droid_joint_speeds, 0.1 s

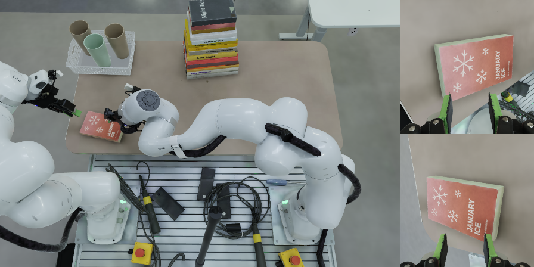R joints 65 30 5 -95 -4 159 83, 289 349 116, 21 52 -83, -12 -83 -55, 46. L joints 3 -22 31 -145 -15 106 52, 326 520 119, -3 -53 -85, -24 -82 52, 45. Camera -215 16 1171, 40 0 -92, 0 -100 0

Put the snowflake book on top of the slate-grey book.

[0.01, 0.03, -0.01, 0.02, -0.01, 0.01, 0.01, 0.47, 0.01, 0.03, -0.01, 0.00, -0.02, 0.02, 0.03, 0.47]
